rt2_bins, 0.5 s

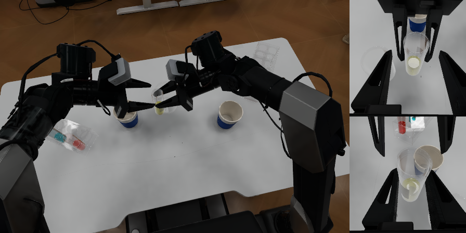R 376 -1 211, 2 90 -43, 100 -2 0, 29. L 376 27 239, 2 -90 -43, -100 -2 -1, 53. Camera 91 16 702, 42 -9 -90, -20 -98 0

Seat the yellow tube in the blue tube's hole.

0 128 128 128 128 128 128 255 128 118 126 128 128 128 112
